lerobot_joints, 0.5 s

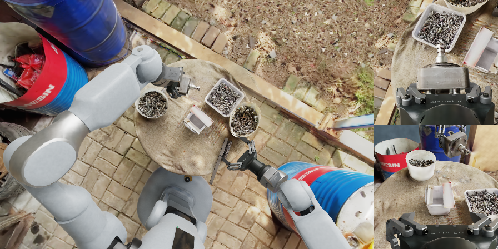R joints -119 -42 70 114 90 -9 -23, 444 -17 199, 21 76 -61, 96 -27 0, 101. L joints 110 58 -43 -80 -80 10 50, 583 257 179, 21 -31 -93, -95 -27 -12, 80. Camera 388 136 1047, 6 4 -100, 45 -89 -1
{"right_j1.pos": -119.2, "right_j2.pos": -41.7, "right_j3.pos": 70.5, "right_j4.pos": 113.7, "right_j5.pos": 89.8, "right_j6.pos": -9.1, "right_j7.pos": -22.6, "right_grip.pos": 99, "left_j1.pos": 109.9, "left_j2.pos": 57.7, "left_j3.pos": -43.2, "left_j4.pos": -80.2, "left_j5.pos": -80.4, "left_j6.pos": 10.2, "left_j7.pos": 50.0, "left_grip.pos": 78}

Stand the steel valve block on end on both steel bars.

{"right_j1.pos": -119.2, "right_j2.pos": -41.7, "right_j3.pos": 70.5, "right_j4.pos": 113.7, "right_j5.pos": 89.8, "right_j6.pos": -9.1, "right_j7.pos": -22.6, "right_grip.pos": 100, "left_j1.pos": 102.8, "left_j2.pos": 57.7, "left_j3.pos": -41.3, "left_j4.pos": -94.1, "left_j5.pos": -66.6, "left_j6.pos": 2.2, "left_j7.pos": 36.7, "left_grip.pos": 56}
